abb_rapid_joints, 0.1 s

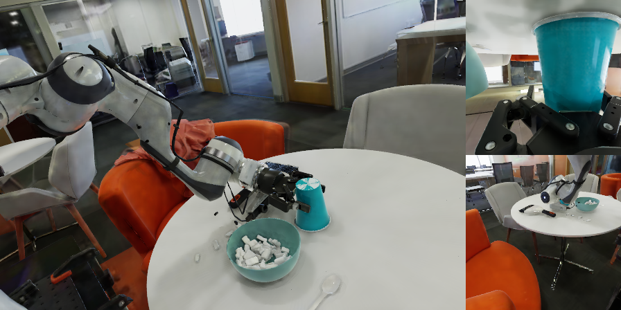R joints 25 77 -30 -77 -62 120 142, 695 -200 79, 18 -96 -21, 98 18 0, 89. Camera 177 -604 535, 54 74 -40, 73 -65 -22
MoveAbsJ [24.8,77.1,-30.5,-77.1,-62.4,120.4,141.8], vmax, fine, tool0;
g_MoveTo 88.8;

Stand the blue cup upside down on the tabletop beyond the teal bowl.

MoveAbsJ [24.9,76.9,-30.3,-77.2,-62.1,119.8,141.6], vmax, fine, tool0;
g_MoveTo 88.5;
